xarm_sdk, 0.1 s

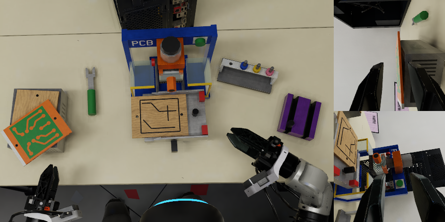R 242 -122 184, 52 86 3, 10 -9 99, 29. L 181 266 86, 98 -19 0, 0 0 -100, 29. Camera 70 13 938, 28 0 -96, 0 -100 0
right.set_servo_cartesian([242.0, -122.0, 184.1, 88.4, -7.8, 149.2])
right.set_gripper_position(300)
left.set_servo_cartesian([181.0, 265.7, 86.1, -90.2, -0.2, -101.0])
left.set_gripper_position(302)

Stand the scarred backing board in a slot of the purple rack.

right.set_servo_cartesian([242.0, -122.0, 184.0, 88.5, -7.7, 149.2])
right.set_gripper_position(316)
left.set_servo_cartesian([197.8, 244.4, 91.3, -90.4, 0.2, -108.8])
left.set_gripper_position(314)
